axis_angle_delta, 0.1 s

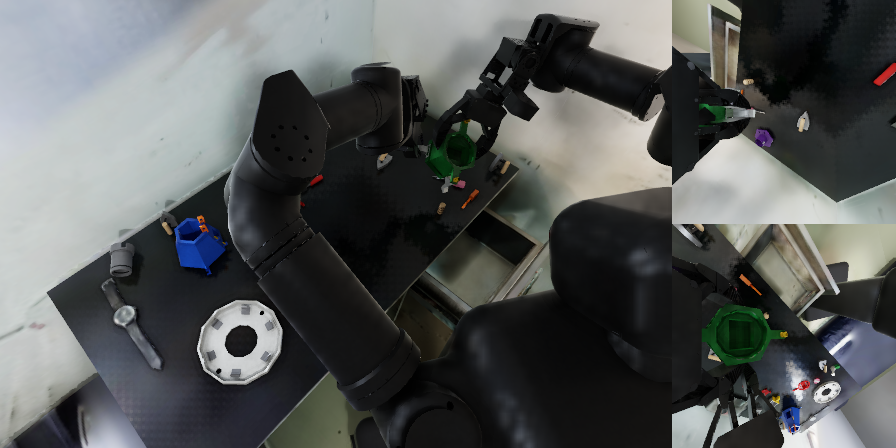R 498 -61 155, -21 43 -88, 24 89 38, 84. L 536 8 153, 19 -44 -88, 83 -40 38, 14. Camera -29 326 767, 54 -12 -83, -21 -98 1

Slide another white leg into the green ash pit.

right position: -0.1 0.7 0.6; rotation: 0.92 -0.08 0.39 1.4; gripper: 4.2
left position: -0.4 -0.4 0.1; rotation: 0.68 -0.49 0.55 2.5; gripper: 0.0
